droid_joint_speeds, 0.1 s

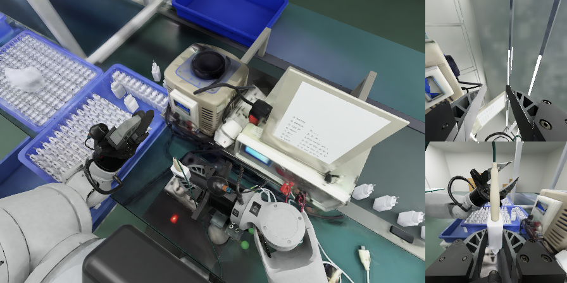R joints -88 -60 54 -133 14 33 47, 217 140 234, -1 97 -25, 100 1 2, 23. L joints 144 -83 -117 -128 -94 25 -55, 264 251 338, 76 -33 56, -61 -7 79, 43. Camera 120 -14 763, 36 23 -91, 54 -84 0

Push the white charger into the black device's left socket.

[-0.04, -0.03, 0.04, 0.00, -0.04, 0.01, 0.06, 1.00, 0.00, 0.00, 0.00, 0.00, 0.00, 0.00, 0.00, 0.47]
